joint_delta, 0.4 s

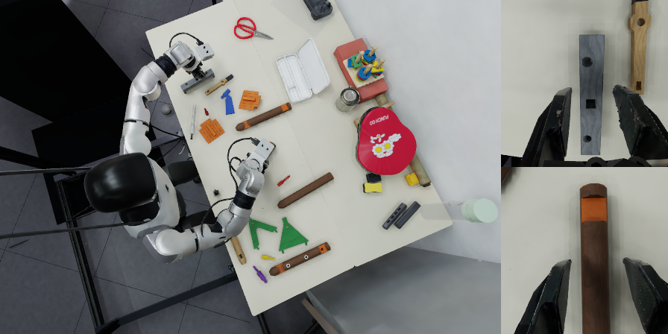R joints -70 -13 34 24 83 75 -42, 356 25 59, 42 29 -86, 56 -83 -1, 43. L joints -67 80 -63 49 -60 65 -37, 268 422 66, 26 5 -96, 17 -98 0, 36. Camera 240 -160 1040, 7 17 -98, 93 -37 0

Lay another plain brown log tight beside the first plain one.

R533464495432501499509501 L535526542438436496570514
